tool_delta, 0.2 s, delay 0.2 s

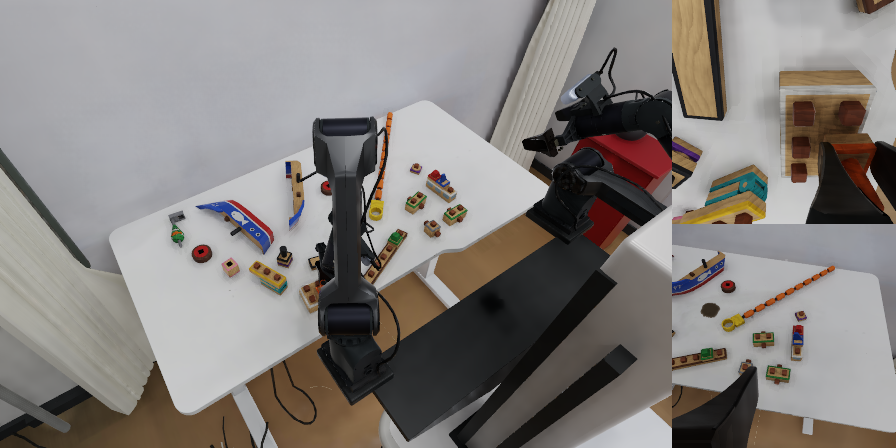R 451 568 744, -51 63 59, 73 -5 68, 125. L -22 872 536, -21 97 -12, 47 0 -88, 31. Camera 932, 0 77 64, 100 0 0

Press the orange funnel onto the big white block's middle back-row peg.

L503500507500500500469
